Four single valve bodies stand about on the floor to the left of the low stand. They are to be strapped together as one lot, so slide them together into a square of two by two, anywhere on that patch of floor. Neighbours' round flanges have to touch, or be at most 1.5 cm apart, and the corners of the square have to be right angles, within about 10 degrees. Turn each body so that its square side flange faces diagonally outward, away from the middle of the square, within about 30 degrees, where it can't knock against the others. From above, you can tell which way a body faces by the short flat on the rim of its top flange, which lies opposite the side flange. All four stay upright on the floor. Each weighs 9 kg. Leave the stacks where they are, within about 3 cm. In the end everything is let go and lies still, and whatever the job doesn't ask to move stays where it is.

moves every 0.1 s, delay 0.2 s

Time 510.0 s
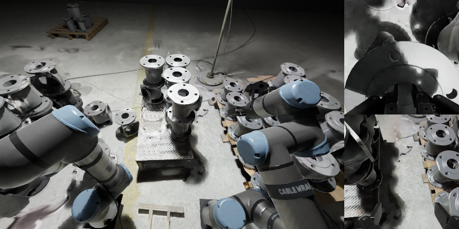C550 R589625353500587549600502497087 L375735347501600500469501595025

L496499502501496501500
L496498502
L496498502
L500500500500500500500
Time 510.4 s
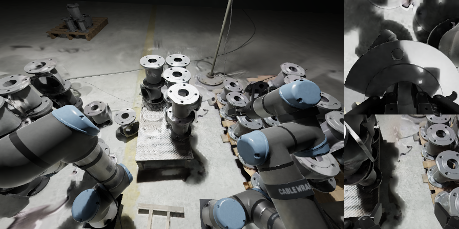C550 R589625353500587549600502497087 L375735347501600500462501593025

hold
L501500500
L502499499
L503499499
L502499499
L502499499
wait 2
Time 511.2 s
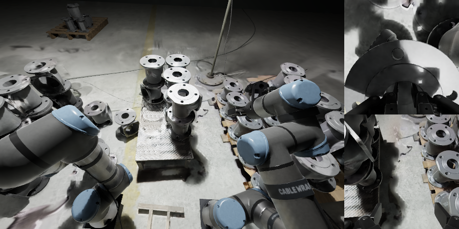C550 R589625353500587549600502497087 L375735347501600500462500593025

hold
L506499501500508500500
L510498502500517500500
L510493502500525501481
L508488502500530501481
L505477501500533501481
L502468501500534501490
